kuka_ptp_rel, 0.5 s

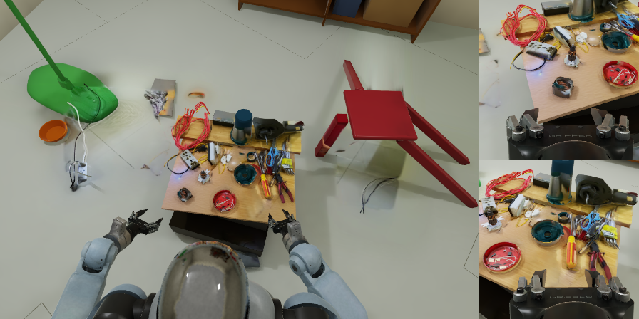R joints -86 41 24 136 51 -41 27, 394 -198 399, 73 20 -65, 30 -95 4, 57. L joints 100 -51 -55 -128 -31 41 20, 366 298 382, 67 -29 -68, -40 -92 -1, 77. Camera 2 -42 1514, 49 0 -87, 5 -100 2

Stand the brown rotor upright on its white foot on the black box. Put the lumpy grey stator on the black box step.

R: PTP_REL {A1 23.84, A2 -1.55, A3 -23.91, A4 -5.05, A5 12.74, A6 0.18, A7 16.19}
R: GRIP(55.6)
L: PTP_REL {A1 -6.33, A2 10.61, A3 9.07, A4 4.34, A5 -7.74, A6 -0.22, A7 -7.42}
L: GRIP(75.6)
